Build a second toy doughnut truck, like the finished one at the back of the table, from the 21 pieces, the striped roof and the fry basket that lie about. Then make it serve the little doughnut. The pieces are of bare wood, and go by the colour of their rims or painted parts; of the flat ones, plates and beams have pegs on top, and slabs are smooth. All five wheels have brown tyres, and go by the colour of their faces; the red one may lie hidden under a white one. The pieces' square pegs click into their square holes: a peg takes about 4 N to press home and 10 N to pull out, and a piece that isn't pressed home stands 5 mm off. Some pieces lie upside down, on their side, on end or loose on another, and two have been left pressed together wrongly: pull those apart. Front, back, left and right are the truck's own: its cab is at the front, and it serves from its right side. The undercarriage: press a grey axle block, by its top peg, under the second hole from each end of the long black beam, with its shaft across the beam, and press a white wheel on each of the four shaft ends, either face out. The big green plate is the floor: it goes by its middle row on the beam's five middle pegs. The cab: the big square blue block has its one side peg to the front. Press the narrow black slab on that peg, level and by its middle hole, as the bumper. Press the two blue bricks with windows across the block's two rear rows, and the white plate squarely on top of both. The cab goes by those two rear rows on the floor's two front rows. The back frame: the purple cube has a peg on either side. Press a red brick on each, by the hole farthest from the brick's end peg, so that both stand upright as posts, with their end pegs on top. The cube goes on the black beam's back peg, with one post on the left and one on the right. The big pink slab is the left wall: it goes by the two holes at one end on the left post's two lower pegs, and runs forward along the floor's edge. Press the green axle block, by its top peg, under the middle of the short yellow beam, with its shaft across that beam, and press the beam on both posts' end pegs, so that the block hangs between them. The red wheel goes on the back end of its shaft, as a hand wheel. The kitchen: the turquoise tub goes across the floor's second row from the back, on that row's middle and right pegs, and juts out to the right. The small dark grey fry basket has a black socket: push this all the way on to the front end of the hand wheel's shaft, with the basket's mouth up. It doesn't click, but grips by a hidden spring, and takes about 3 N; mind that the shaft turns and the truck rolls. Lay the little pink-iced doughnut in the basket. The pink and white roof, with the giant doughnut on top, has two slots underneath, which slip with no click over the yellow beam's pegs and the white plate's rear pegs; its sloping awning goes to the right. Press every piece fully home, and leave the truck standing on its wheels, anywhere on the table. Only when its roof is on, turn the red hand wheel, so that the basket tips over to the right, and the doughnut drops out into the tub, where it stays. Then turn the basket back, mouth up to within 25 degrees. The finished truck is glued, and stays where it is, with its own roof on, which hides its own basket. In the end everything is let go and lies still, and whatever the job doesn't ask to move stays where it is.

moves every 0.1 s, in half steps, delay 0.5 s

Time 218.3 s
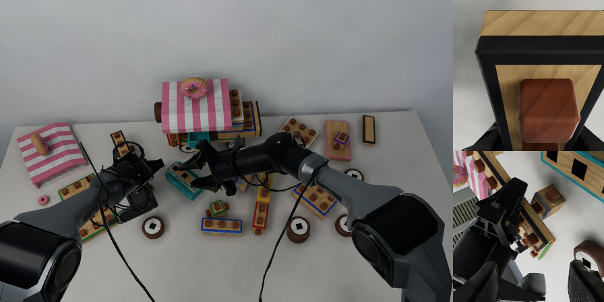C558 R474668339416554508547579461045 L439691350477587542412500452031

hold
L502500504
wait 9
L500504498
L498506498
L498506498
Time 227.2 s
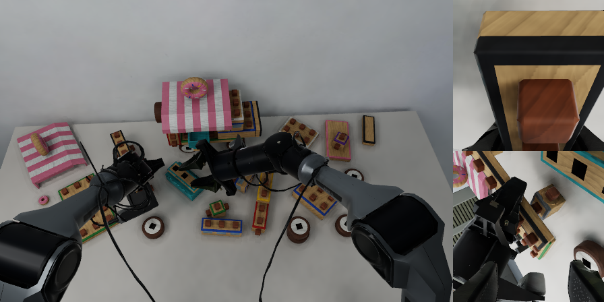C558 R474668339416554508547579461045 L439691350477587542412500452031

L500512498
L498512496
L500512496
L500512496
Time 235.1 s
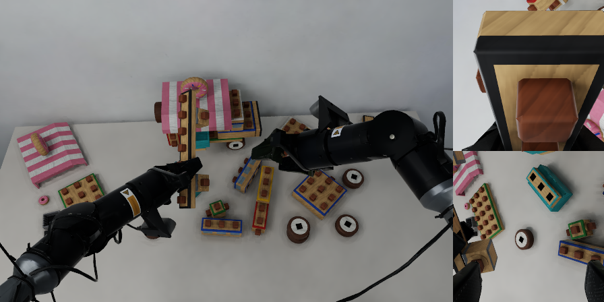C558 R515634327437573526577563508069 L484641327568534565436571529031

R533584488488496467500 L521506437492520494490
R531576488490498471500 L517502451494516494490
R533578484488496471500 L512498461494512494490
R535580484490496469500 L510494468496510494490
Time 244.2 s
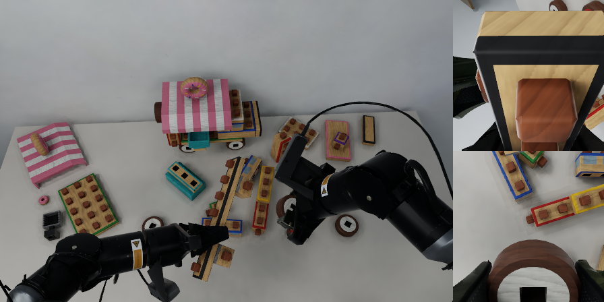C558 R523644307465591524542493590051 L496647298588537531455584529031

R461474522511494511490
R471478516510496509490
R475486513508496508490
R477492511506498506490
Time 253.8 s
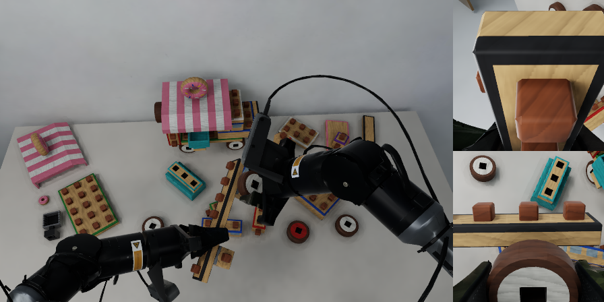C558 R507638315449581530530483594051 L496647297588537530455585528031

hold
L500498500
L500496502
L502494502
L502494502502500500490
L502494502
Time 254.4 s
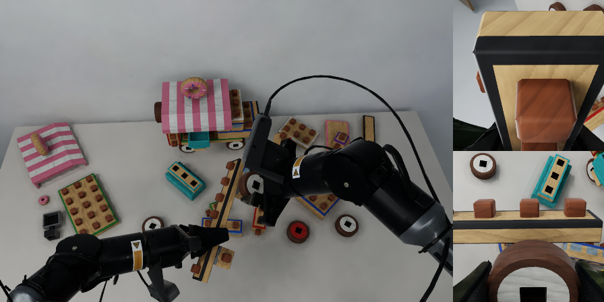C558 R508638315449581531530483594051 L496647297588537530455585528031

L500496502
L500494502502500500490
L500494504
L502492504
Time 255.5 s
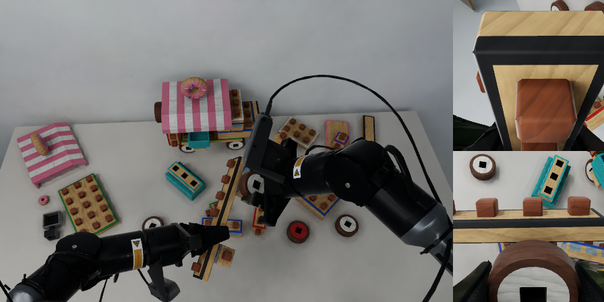C558 R508637315449580531530483594051 L497646298588536530455584529031

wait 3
R498500504
R496500508500502500490
R496502508
R496504508
R496510506500502498490 L506488494502504496490
R496516506498500498490 L511476491506508494490
R496522504498500498490 L515466485508512492490
R498528502496500496490 L521454479511516489490
R498538500494500494490 L526440471515520485490
R498546500492500494490 L530426462519526481490
R496552498490500491490 L532418456523528479490
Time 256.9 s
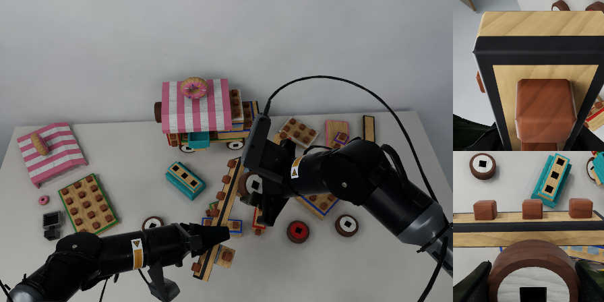C558 R507638315450581531531484594051 L497646297588536530455584530031

R498558496488500491490 L537406448527532477490
R498556496488500491490 L537406448527532477490
R498554496488498491490 L537408450527532477490
R496542498490500493490 L528430461521524483490
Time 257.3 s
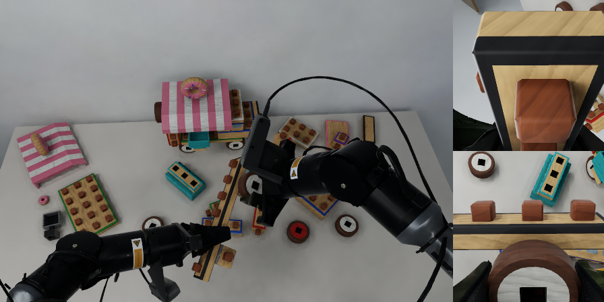C558 R507639315450581531531483594051 L497645297589535529457585530031

R496532500494500496490 L522446471517518487490
R496526502494500498490 L517458479515514491490
R496522502496500498490 L513466485510512493490
R496522502 L513468487510510493490
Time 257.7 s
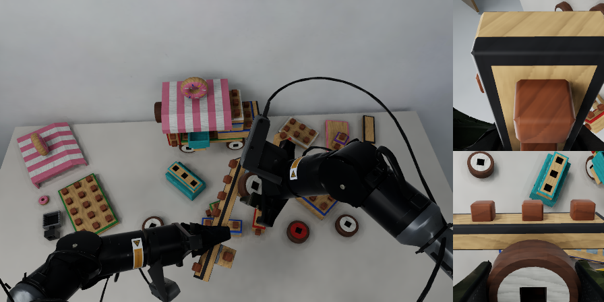C558 R507639315451581531531483594051 L497646297589536529456585530031

R494518504 L511474489508508494490
R494514504498500500490 L506480492506506496490
R494512504 L504484494506504496490
R494508504 L504488496504502498490
R494508506500500500490 L502494498504500500490
R494504506 L498498502502498500490
R494502506 L496502504500498502490
R496502504
R496500504
R496500504
R496500504
R496500504
R496500504
R496500504
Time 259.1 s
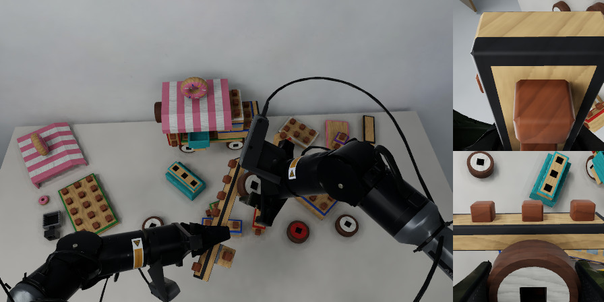C558 R507639315451581531531483594051 L497646297589536529456585530031

R498498504
R498498504
R498498504
R498498504
R498498504
R498498502
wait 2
R498498502502500502514
R500498502502500502511
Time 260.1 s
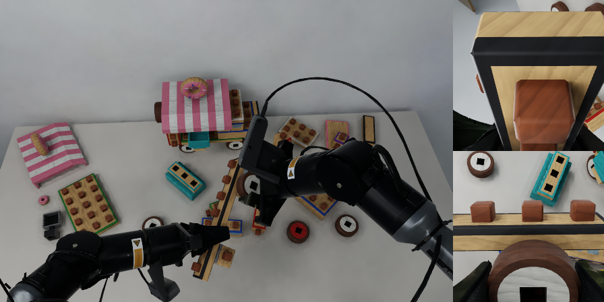C558 R507639316451581531531483594051 L497646298588537529455584529031

R500498502502500502509
hold
L500506498
L500506498
L500506498
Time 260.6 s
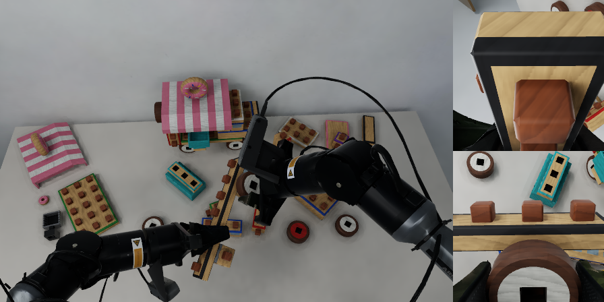C558 R507639316451581531531483594061 L497645298588536530455584530031

L500506498
L500506498
L500506498
R504492496 L500506498
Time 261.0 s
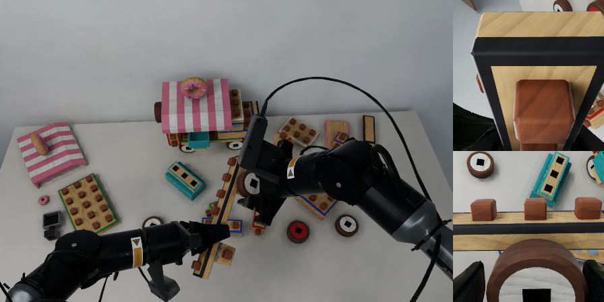C558 R506639316450581531531483594061 L497645298588536530456584530031

R506486492498500498500 L500506498
R513476489 L500504498
R519468485 L500506498
R521466485 L498506500
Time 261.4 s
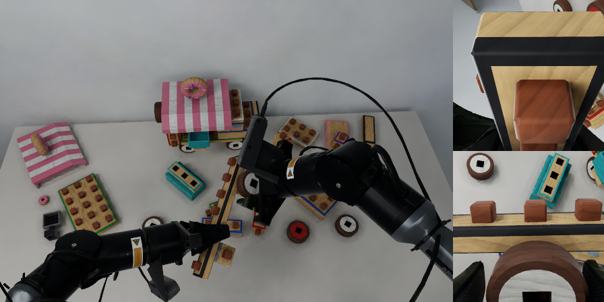C558 R506639316450581531531483594061 L497645298588536530456584530031

R523468489 L498506500
R520474493 L498506500
R516480495 L498506500
R520468501502504502500 L498506500
R524452509506508504500 L498504500
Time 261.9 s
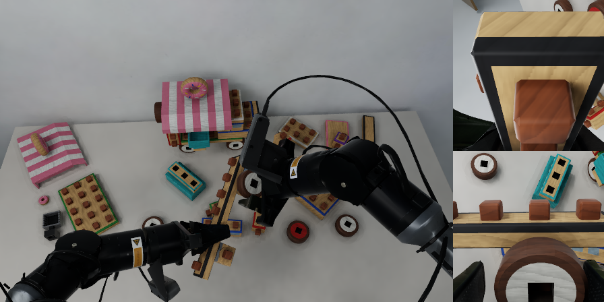C558 R507636314450581530530483594061 L497645298589536530456584530031

R531432516510512507500
R535418518512514509500
R535426516512512507500
R539428514512512505500 L504496500494496496490
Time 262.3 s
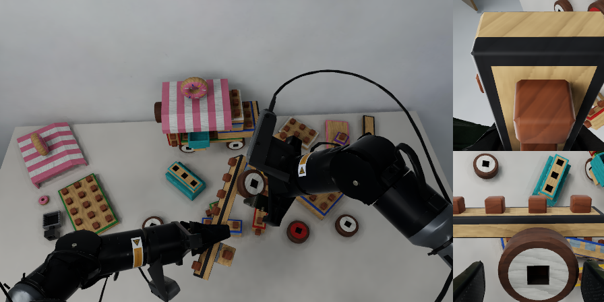C558 R510632314450581531531483594061 L497645298589536530456584530031

R539432512510512505500 L508490500491494489490
R538442508508512502500 L512480501481490481490
R532452506506510502500 L518470499473486473490
R530488510502508496500 L520464497468484468490
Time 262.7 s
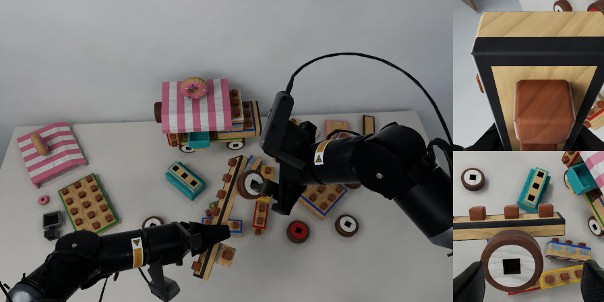C558 R513620317447575540537478590061 L497645298589536530456585530031

R529520518499506490500 L520460497466484466490
R537548526497504482506 L514462499470486468490
R540570532493502476506 L510466501473486473490
R540576536493500476500 L508472500477488477490
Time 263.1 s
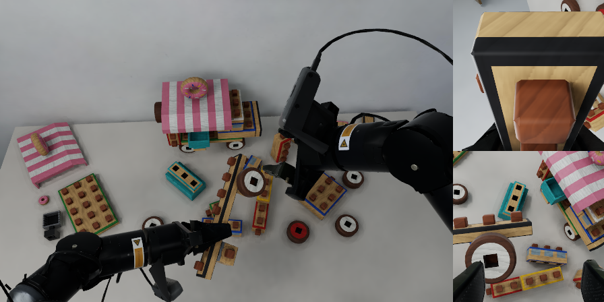C558 R517612318447572545541475588061 L499643298590531531462590521031

R542578536493500476500 L508472498477490477490
R544578534493500476500 L506474498475490477490
R544576534493500476500 L506474500475492477490
R548578531493498476505 L506476500475492477490
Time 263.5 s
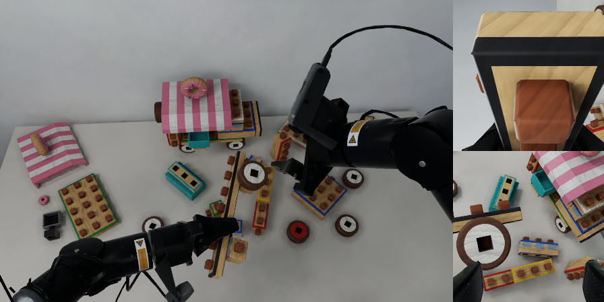C558 R521616321452575546542473587066 L501637298592521534477597502031

R553580527491498476505 L504476498477492477490
R553580525491496476500 L504476498477492477490
R553580519489496477500 L504474498477492477490
R555580515489496477500 L502474498475492477490
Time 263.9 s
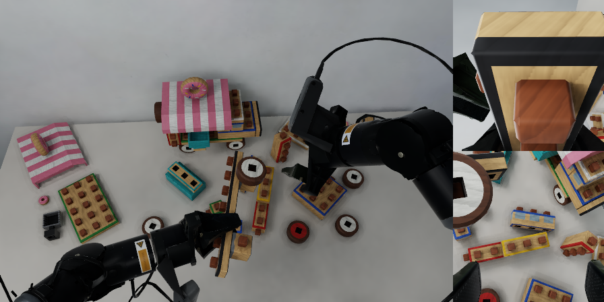C558 R527629326461582542537473589066 L503634298592514536489599489031

R555578513489496477500 L502476498475494479490
R558578507487494479500 L500478500475494479490
R560576503487494479500 L500478500475494477490
R560576501485492479500 L500478500475494477490
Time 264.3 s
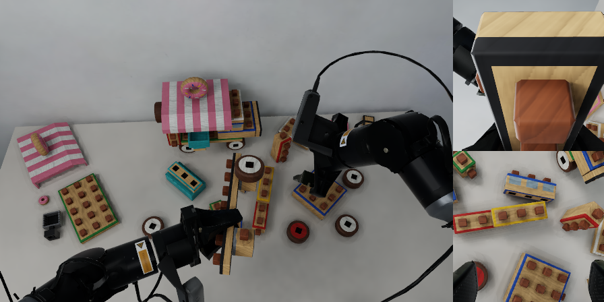C558 R535641329470588537532473591070 L503631298592508539502597476031

R560576495485492481500 L500478500475494477490
R561576491483492481500 L498480500475494477490
R561574487483492481500 L498480498475494479490
R559574483483490483500 L496482500475494479490
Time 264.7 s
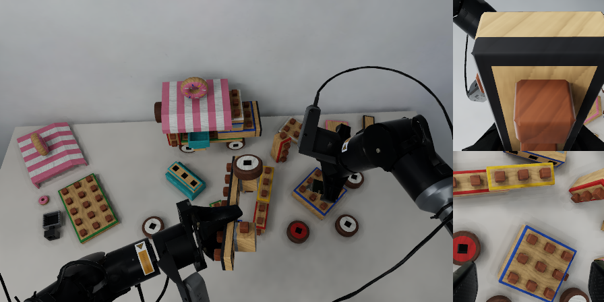C558 R544654330479593529526477594070 L504627298590502543516591462031

R561574479483490483500 L496482500475496477490
R561572475481490485500 L496482500475496477490
R560570469481490485500 L496482498473496475490
R560568465479488487500 L496480498473496473490
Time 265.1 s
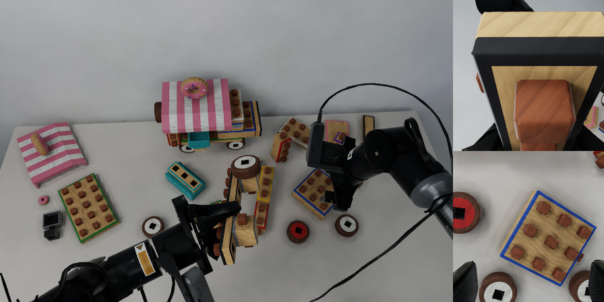C558 R552664328486597521521482596070 L504625299589498546527583452031

R550558469481490489500 L496482498477496477490
R539552474484492491500 L494482500473496475490
R531548478488494493500 L494482500469496472490
R523540485492496496500 L492484502466494468490
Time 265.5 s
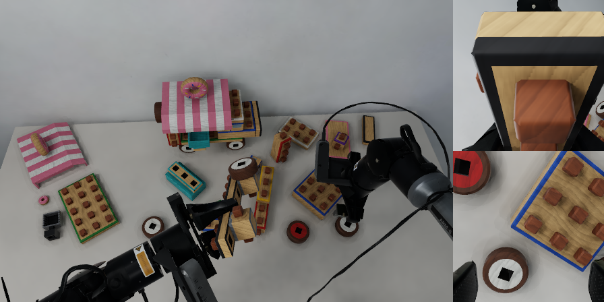C558 R561675324492599512514490598070 L503624299586495550538572442031

R515534491494498496500 L490486501464494468490
R510522495 L488488503464494468490
R508512494 L488490503464496466490
R508508494 L488492501464496466490
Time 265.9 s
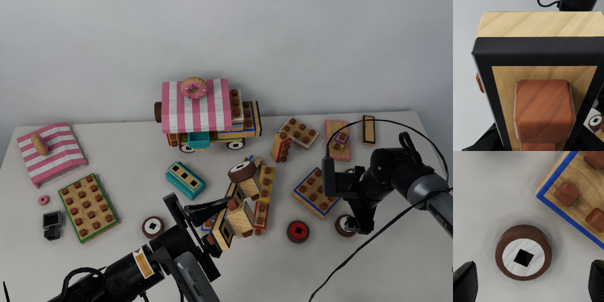C558 R567684320495600503509497600070 L502622300584492554549556433031

R508506494 L488494499464496466490
R508506494 L488492499464494466490
R506506494 L486492501464494466490
R506506494 L486496501464496466490
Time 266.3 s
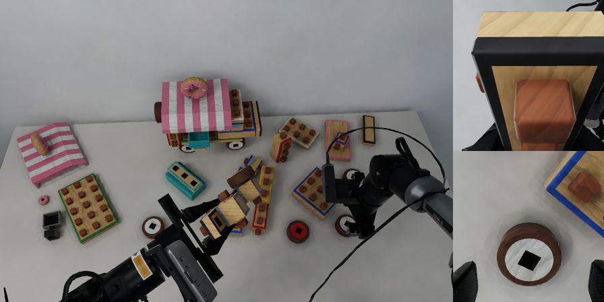C558 R568687320496600503509498600070 L500622301579490561561529426031

R508506492 L486500501464496466490
R508506494 L488504499464496468490
R508506494 L488504499464496468490
R506506494 L486506499464494468490
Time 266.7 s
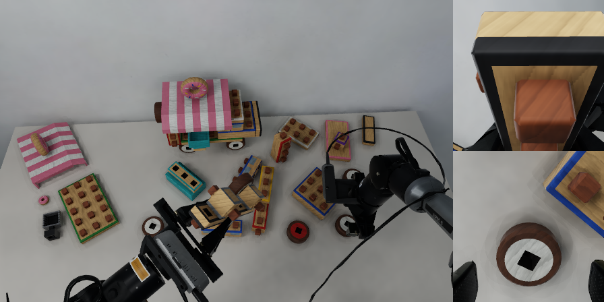C558 R568687320496600503509498600070 L498622302574490566567501425031

R506506494 L486508499464494468490
R508506494 L486512497464494468490
R508506494 L486514497464494468490
R506506494 L488514497464496468490
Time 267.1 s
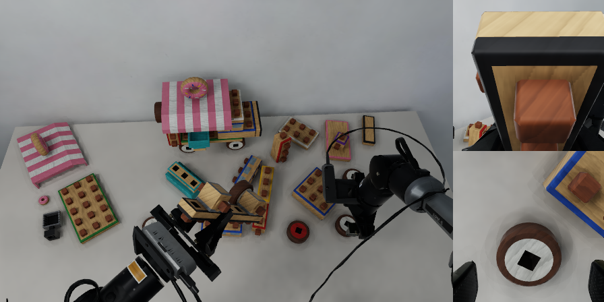C558 R568687320496600503509498600070 L496624303570492571568477430031

R508506494 L488514497464494468490
R508506494 L490514495468496470490
R506506494 L492514494471496474490
R508506494 L492510494477498479490
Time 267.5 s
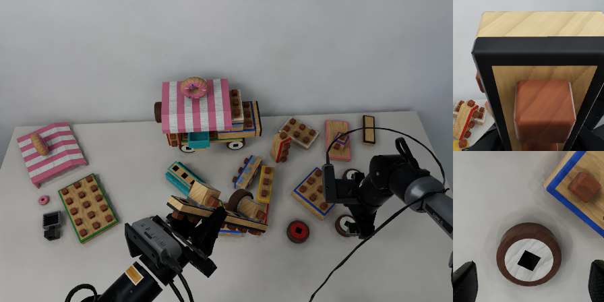C558 R568687320496600503509498600070 L493627303566496575565452441031

R508506494 L494508494481498483490
R506506494 L494508494481498483490
R506506494 L498504494487500487490
R508506494 L500502494491500489490
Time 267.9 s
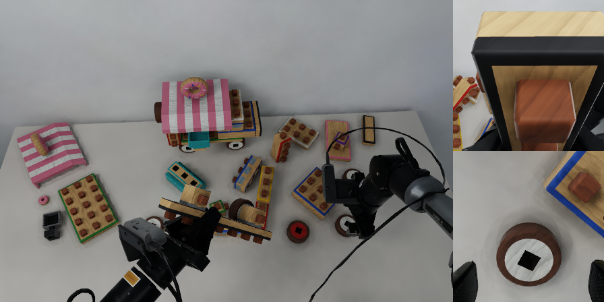C558 R568687320496600503509498600070 L491631303562502579558431456031

R508506494 L500502494492500492490
R506506494 L502498494494500494490
R506506494 L502496494
R508506494 L502492496
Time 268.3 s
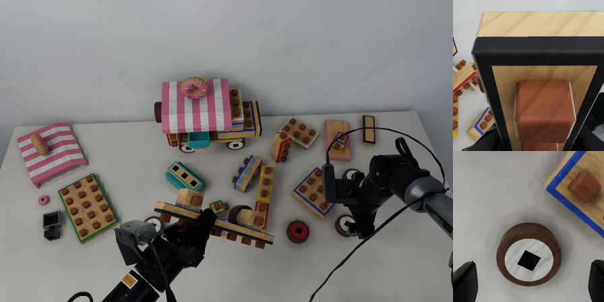C558 R568687320496600503509498600070 L489633303560505580552421466031

R508506494 L502490496
R506506494 L504488496
R506506494 L504488496
R508506494 L504488496506504500490
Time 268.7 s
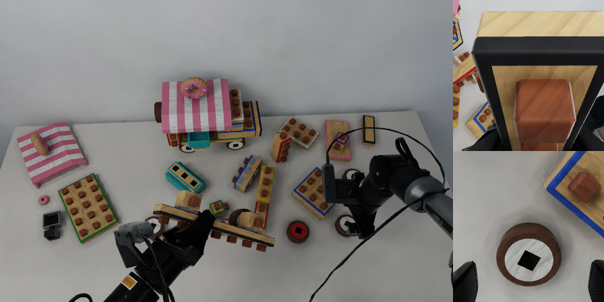C558 R568687320496600503509498600070 L489635302559508580550418471031

R508506494 L504488496506504500490
R508506494 L504490496
R506506494 L504490496
R506506494 L504490496
R506504494 L502490496
R506504494 L502490496
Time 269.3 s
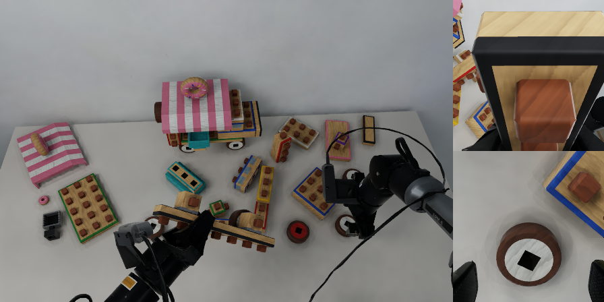C558 R568687320496600503509498600071 L489635302559508580550418471031

R506504494 L502492496
R506504494 L504492496
R504504494 L504492496
R504504494 L504490496
